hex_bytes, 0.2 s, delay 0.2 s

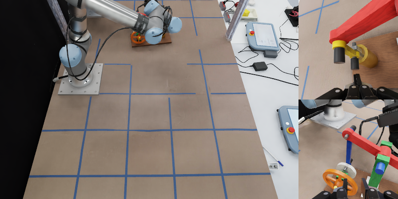R -7 821 1027, -44 58 69, 84 0 54, 26. L 83 906 1198, 50 75 -43, -86 50 -13, 0. Camera 1018, 0 86 51, 100 0 0

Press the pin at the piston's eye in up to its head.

800800800800800800B5F8247F5818800800800FFF
